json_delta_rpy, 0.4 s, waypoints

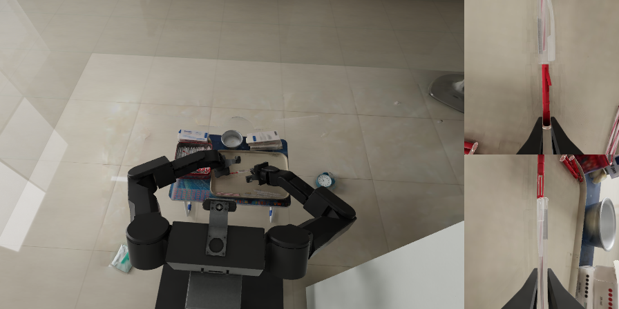R 470 -116 51, 51 58 -64, 68 18 71, 8. L 444 10 49, 8 -36 -93, -97 -24 1, 7. Camera -180 -43 1248, 52 2 -85, 7 -100 1

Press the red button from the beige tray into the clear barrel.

{"right": {"position": {"x": -0.9, "y": 6.9, "z": -0.6}, "rotation": {"roll": -0.6, "pitch": 0.1, "yaw": 0.0}, "grip": 0.05}, "left": {"position": {"x": 0.0, "y": 0.2, "z": 0.0}, "rotation": {"roll": -0.1, "pitch": 0.0, "yaw": 0.0}, "grip": 0.01}}
